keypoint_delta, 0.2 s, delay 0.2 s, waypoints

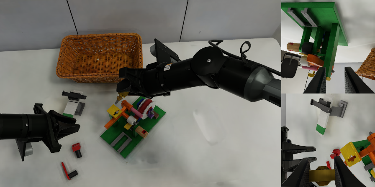R -38 467 299, -76 62 19, 64 75 16, 24. L -184 560 239, 71 64 29, -54 24 81, 19. Camera 684, 0 85 52, 100 0 0

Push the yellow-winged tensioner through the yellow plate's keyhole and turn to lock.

R479498487534536523507492526 L499503498499503495495506502
